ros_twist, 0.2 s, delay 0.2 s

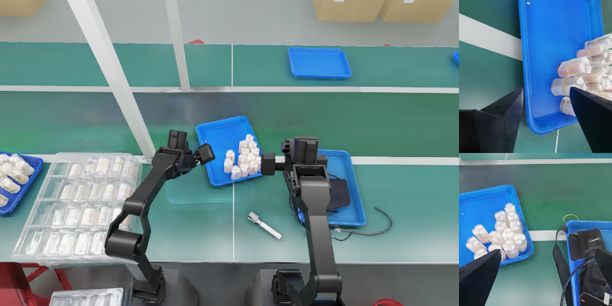R 349 -214 278, 76 -1 -65, -1 -100 0, 86. L 428 83 124, 51 -36 -78, 17 -84 51, 42. Camera -83 -22 950, 56 -1 -83, 0 -100 1

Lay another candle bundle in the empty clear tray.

right_twist: {linear: {x: 0.000, y: 0.000, z: 0.000}, angular: {x: 0.00, y: 0.00, z: 0.00}}
right_gripper: {position: 0.086}
left_twist: {linear: {x: -0.041, y: -0.180, z: -0.018}, angular: {x: 0.71, y: -0.68, z: -1.51}}
left_gripper: {position: 0.039}
